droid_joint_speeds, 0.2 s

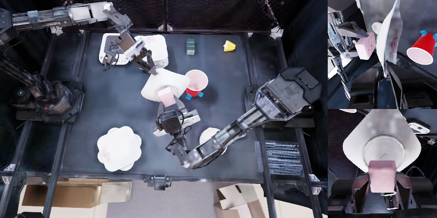R joints 35 29 -3 -76 103 103, -64 -23 226, 95 29 -10, -31 91 -28, 35. L joints 23 -2 12 -50 64 -154, 19 26 265, -52 -56 -64, 78 -1 -63, 7. Camera -314 -22 805, 35 2 -94, 3 -100 -1

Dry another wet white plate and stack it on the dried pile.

[0.01, 0.00, -0.01, 0.01, 0.01, 0.00, 1.00, 0.00, 0.01, -0.03, 0.03, 0.02, -0.04, 1.00]
